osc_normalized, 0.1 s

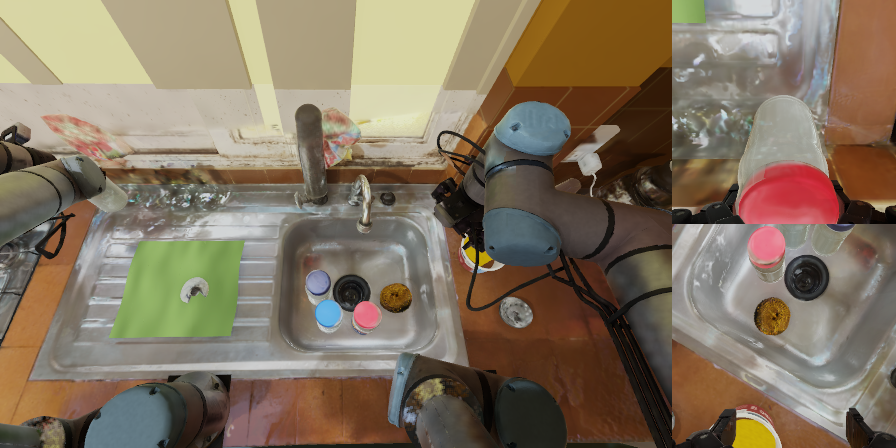R 345 -260 178, 3 -5 -100, 87 50 0, 88. L 526 622 129, 47 0 -88, 0 100 0, 71. Camera 75 3 754, 44 -2 -90, -1 -100 1

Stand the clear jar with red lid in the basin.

[0.000, 0.000, 0.000, 0.000, 0.000, 0.000, -1.00, -0.059, -0.079, 0.071, 0.000, 0.000, 0.000, 0.27]
